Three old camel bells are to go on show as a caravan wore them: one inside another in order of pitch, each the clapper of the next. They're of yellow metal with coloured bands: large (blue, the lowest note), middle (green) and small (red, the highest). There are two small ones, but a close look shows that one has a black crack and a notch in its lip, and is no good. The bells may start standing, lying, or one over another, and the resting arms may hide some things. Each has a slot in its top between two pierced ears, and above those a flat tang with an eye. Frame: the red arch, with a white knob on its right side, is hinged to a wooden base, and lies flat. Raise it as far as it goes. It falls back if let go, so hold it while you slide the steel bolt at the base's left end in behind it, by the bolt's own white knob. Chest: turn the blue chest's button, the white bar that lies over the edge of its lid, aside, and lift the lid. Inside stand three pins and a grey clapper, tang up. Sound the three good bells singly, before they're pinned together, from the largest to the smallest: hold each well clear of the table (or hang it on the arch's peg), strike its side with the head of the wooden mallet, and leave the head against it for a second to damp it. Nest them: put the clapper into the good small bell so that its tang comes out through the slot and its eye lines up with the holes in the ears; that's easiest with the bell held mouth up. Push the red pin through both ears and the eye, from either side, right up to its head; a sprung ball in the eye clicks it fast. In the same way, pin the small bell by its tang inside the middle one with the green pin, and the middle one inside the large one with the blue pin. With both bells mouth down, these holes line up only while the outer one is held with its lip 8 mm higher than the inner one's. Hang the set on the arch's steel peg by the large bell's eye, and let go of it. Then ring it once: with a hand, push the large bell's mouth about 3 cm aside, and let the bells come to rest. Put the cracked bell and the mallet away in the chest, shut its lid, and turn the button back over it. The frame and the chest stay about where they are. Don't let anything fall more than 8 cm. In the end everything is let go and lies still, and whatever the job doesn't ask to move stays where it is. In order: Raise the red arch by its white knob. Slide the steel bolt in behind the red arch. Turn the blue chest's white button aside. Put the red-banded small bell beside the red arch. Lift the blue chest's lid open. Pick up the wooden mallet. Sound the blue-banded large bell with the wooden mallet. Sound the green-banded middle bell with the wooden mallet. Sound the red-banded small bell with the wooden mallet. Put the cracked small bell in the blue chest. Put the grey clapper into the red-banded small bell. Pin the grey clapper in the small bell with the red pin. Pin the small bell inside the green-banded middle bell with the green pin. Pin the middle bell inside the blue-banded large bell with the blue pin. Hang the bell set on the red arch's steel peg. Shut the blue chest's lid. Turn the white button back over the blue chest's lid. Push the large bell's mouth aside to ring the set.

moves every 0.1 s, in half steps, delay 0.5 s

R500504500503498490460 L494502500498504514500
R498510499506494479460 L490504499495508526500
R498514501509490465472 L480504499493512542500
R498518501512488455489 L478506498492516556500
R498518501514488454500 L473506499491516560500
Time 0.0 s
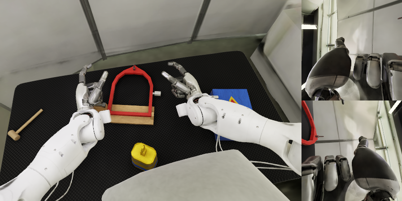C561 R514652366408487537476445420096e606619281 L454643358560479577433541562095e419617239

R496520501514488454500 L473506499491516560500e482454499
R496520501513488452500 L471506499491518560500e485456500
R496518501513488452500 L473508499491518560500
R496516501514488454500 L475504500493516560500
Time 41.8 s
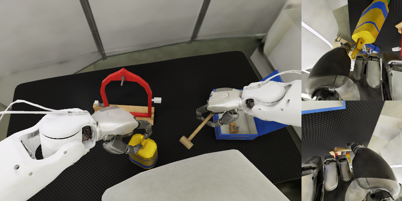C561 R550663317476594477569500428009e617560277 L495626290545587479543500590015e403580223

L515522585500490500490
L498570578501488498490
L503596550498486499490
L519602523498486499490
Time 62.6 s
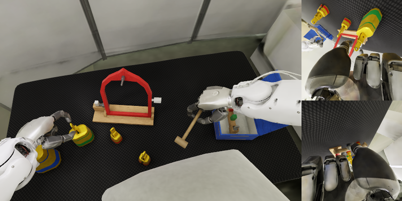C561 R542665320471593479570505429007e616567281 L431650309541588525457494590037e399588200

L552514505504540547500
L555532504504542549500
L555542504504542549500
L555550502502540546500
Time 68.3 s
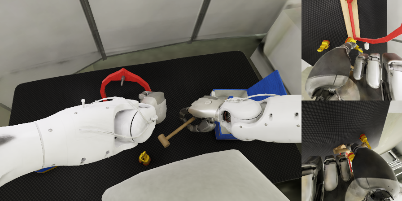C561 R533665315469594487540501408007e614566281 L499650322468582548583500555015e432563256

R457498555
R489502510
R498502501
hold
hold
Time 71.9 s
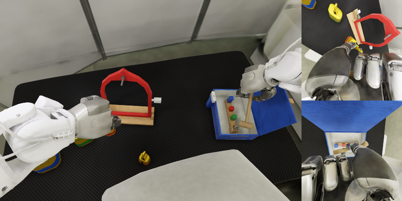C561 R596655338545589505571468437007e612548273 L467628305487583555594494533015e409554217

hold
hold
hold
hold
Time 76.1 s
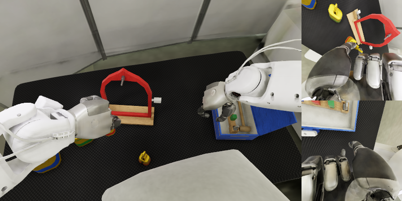C561 R552663319519597485582476447027e604554282 L466628305486583555594494533015e409552217

R388500446481496526500
R392500447483498526500
R393500449483498525500
R425500464487498517500
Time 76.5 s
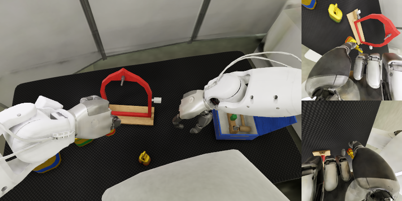C561 R527662307500596472587486452027e599560287 L466628305486583555594494533015e409552217

R457500476491498510500
R480500489497498505500
R495500495
R500500500
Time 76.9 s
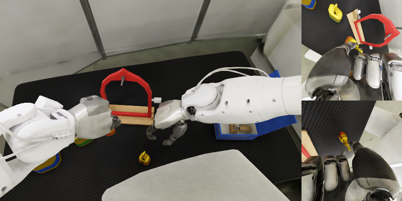C561 R503661297482589459589498455027e592568292 L466628305486583555594494533015e409552217

hold
R494516490
R491530481498498499500
R487540478
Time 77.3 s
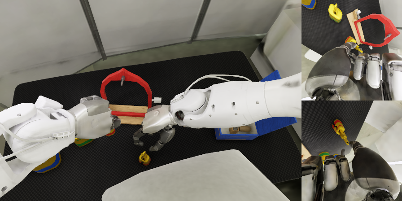C561 R498661294478587456590500455027e588572294 L466628305486583555594494533015e409552217

R486546476
R492532481
R496518491
R497508497
hold
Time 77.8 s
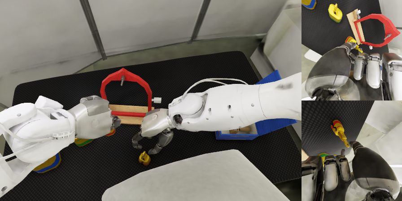C561 R496667291478587455590500456027e586575295 L466628305486583555594494533015e409552217

hold
hold
R499500502500498500471
R499500502500498500471
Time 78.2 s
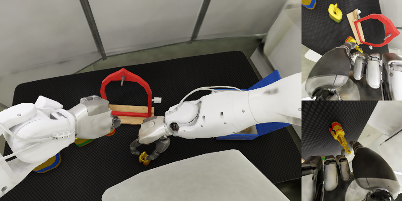C561 R494671288478587455590500456027e583578296 L466628305486583555594494533015e409552217

R501500498500500500494
hold
hold
hold
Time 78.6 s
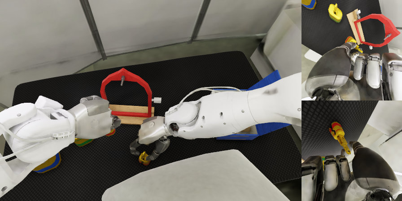C561 R494671288478587455590500457017e583578296 L466628305486583555594494533015e409552217

hold
hold
R502480501
R502462501
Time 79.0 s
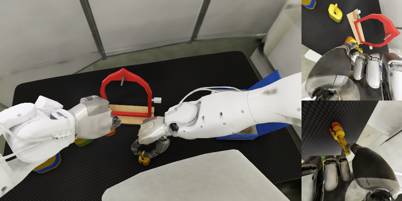C561 R494672288478587455590500457003e584576295 L466628305486583555594494533015e409552217

R543460503516494494500
R588464504531488485500
R605466517533488484500
R610468523532488488500
R610464531530490489500
R606460536527490491500
R605460540525488492500
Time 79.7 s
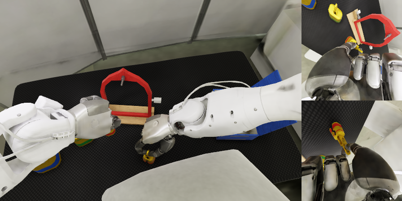C561 R504664288486592464592500462003e590568292 L466628305486583555594494533015e409552217

R604462544524488494500
R600466551524486496500
R597470556524486496500
R592478566526486496500
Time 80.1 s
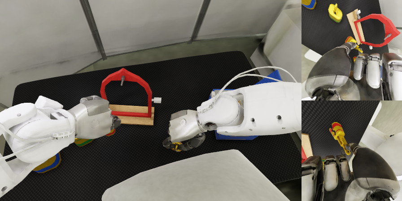C561 R529657294497599485595499470003e605555281 L466628305486583555594494533015e409552217

R590484573525486498500
R582498581523486498500
R574510588523484500500
R561528590520486501500e478514536
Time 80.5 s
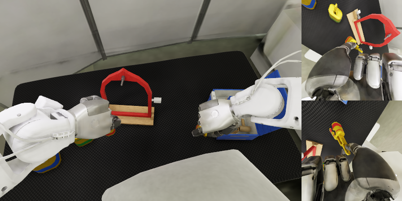C561 R551651305503600504598498480003e617550270 L466628305486583555594494533015e409552217

R547540589520486501500e464518551
R529530561515490500500
R517520538508494500500
R505510520
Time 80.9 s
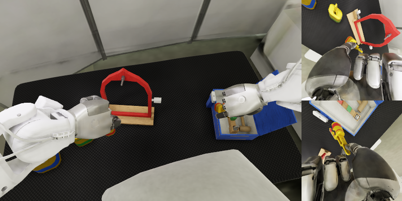C561 R570650323502597523600499492003e622552267 L466628305486583555594494533015e409552217

R499502502
hold
hold
hold
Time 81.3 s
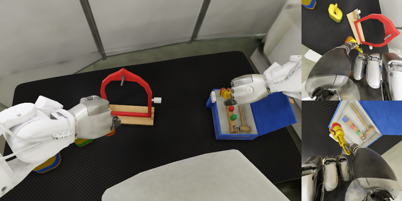C561 R578656338500594534600500499003e619555273 L466628305486583555594494533015e409552217

hold
R498520499504500501500
R497538497507502498500
R498558493509502496500
R497570495511502497500
R497560495506502500500
R499542498e477512523
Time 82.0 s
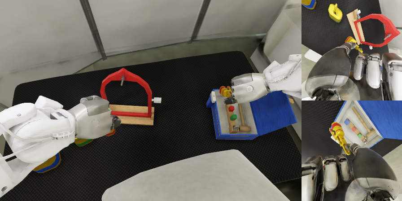C561 R578657338500594535600500500003e618557274 L466628305486583555594494533015e409552217

R500526500e472500522
R500516500
R500506500
hold
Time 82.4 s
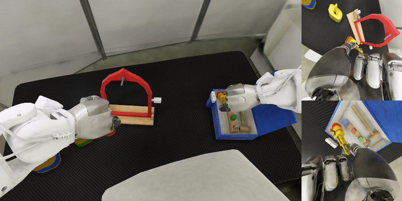C561 R577671337502591542600498499003e618562277 L466628305486583555594494533015e409552217

hold
hold
hold
R498500501500500500517
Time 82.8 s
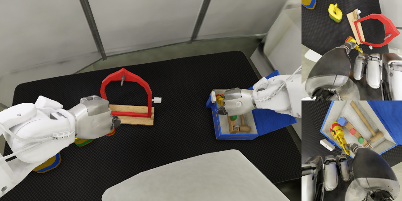C561 R577675337502591542600498498003e615564280 L466628305486583555594494533015e409552217

R500500500500500500517
R500500500500500500509
hold
hold
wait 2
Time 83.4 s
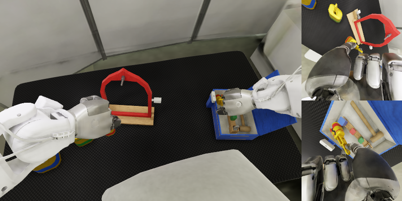C561 R577675337502591542600499498013e615564280 L466628305486583555594494533015e409552217

hold
R500484492
R500466485
R493462480496514501500
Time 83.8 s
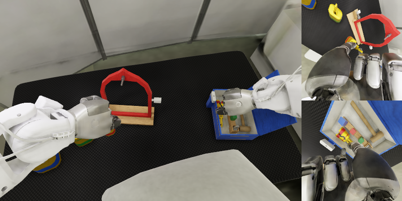C561 R577675337502591542600499498014e615562279 L466628305486583555594494533015e409552217

R486464474491528504500e490454483
R480490480486542507500e480472499
R475512493483552508500
R475516491481554509500
R478510490482554512500
R485504488486554513500
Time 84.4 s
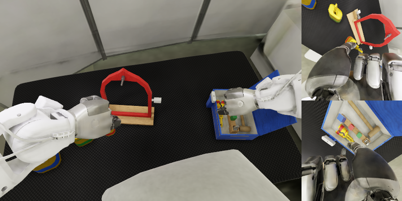C561 R575668332505592538599500488014e616558277 L466628305486583555594494533015e409552217

R491500487486556513500
R502498486485556517500
R513496483487554517500
R532496481487554517500
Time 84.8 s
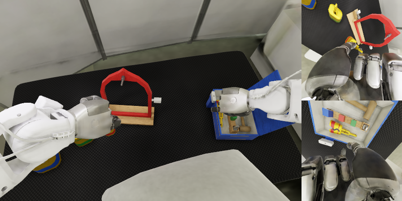C561 R569670330510597522586503449014e615557277 L466628305486583555594494533015e409552217

R545498479489554520500
R558500476489550520500
R569502475488548522500
R552502483492536516500
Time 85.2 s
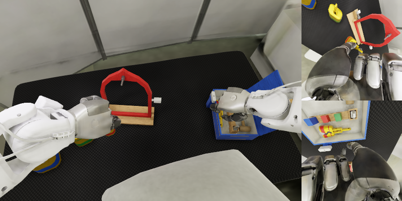C561 R569669327505600508557504418014e621559272 L466628305486583555594494533015e409552217

R533500492496522509500e485472500
R516498496499510504500e478470515
R505500497
hold
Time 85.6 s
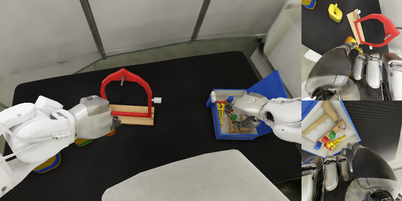C561 R582670322491600499520501402014e630560263 L466628305486583555594494533015e409552217

hold
hold
R500516500
R500534500
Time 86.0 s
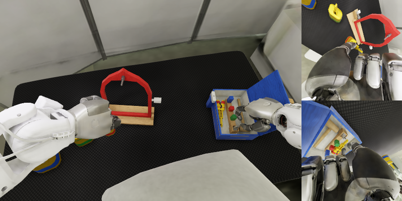C561 R586669321487599499510500400014e631559261 L466628305486583555594494533015e409552217

R501548498499498502500e489524532
R501552496e487528534
R500538494
R501520498
R500510500
hold
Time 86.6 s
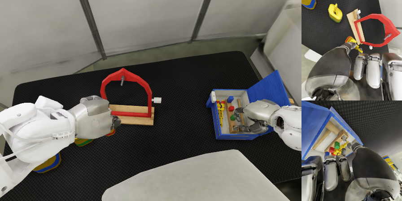C561 R586675321486599499511501401014e631562263 L466628305486583555594494533015e409552217

hold
hold
R501500498500500500484 L521500506
R500500500500500500484 L543500509
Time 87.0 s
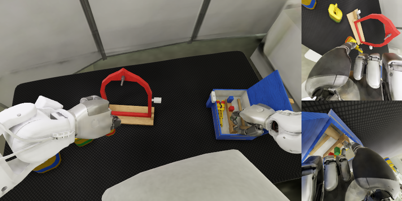C561 R586681321486599499511500401014e630566267 L466628305486583555594494533015e409552217

L569500512
L589500515
R500478500 L569502512
R500456500 L544504507
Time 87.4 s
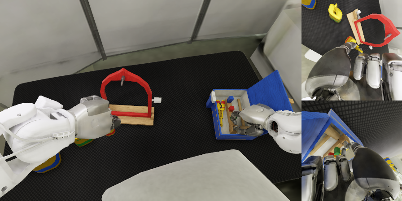C561 R586681320486599499511500401002e630566267 L468627306487583555594493533015e411551220

R480430499 L518502503
R462410496500496500500 Le512488503
R424422490499488502500e442420508 Le510486501
R392438484499484502500e429434527
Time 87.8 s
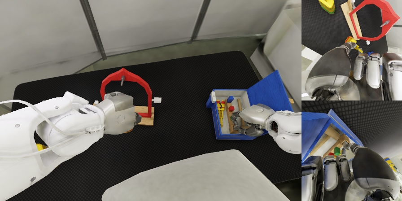C561 R586679320486599499511500401002e629563266 L484627308487583555594493533015e417548228

R379472474500482500500
R375496473500482500500
R376522470500482500500
R378538468500482500500
